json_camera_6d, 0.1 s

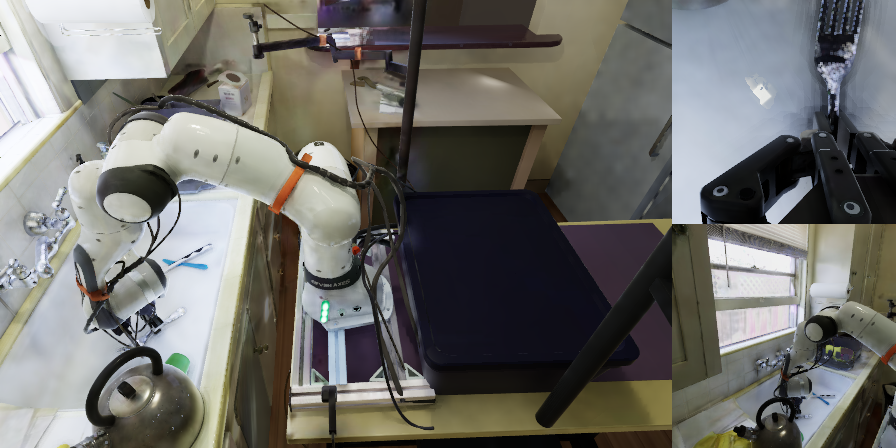R -539 310 1182, 0 75 66, -77 -42 48, 8. Camera 852, 0 -75 -67
{"arm": {"position": [-0.539, 0.310, 1.182], "rotation": [-0.633, 0.513, -0.579, -0.774, -0.417, 0.476], "gripper": 0.008}}

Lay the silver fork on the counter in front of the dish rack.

{"arm": {"position": [-0.536, 0.286, 1.162], "rotation": [-0.633, 0.514, -0.580, -0.774, -0.418, 0.475], "gripper": 0.000}}
